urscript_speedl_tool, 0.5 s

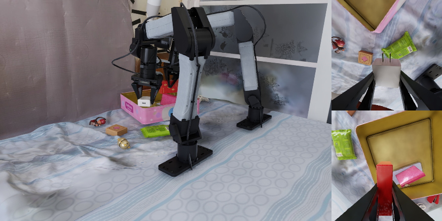R 16 298 1200, -22 97 -8, -26 3 96, 22. L -74 306 998, -9 100 4, 95 10 -29, 49. Camera 455, 0 33 94, 100 0 0

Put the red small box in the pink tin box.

speedl(in_tool([0.085, 0.103, 0.067, -0.05, 0.01, 0.17]), a=5) # right
rq_move(255) # right
speedl(in_tool([0.001, 0.000, -0.001, 0.01, 0.00, 0.00]), a=5) # left
rq_move(244) # left
